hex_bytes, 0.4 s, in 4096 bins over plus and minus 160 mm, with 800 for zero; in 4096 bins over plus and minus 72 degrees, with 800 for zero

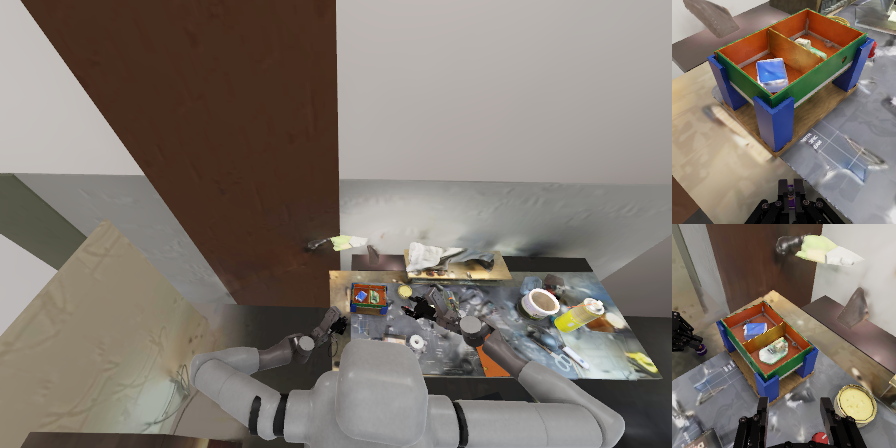R 285 1036 461, -64 50 59, 68 -1 74, 49. L 27 1163 446, 64 49 59, 68 0 -73, 5. Camera 1197, -1 76 65, 100 1 0

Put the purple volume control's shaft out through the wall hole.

8D46EE9966F291279A4D0A5F83D7097B684D858FFF
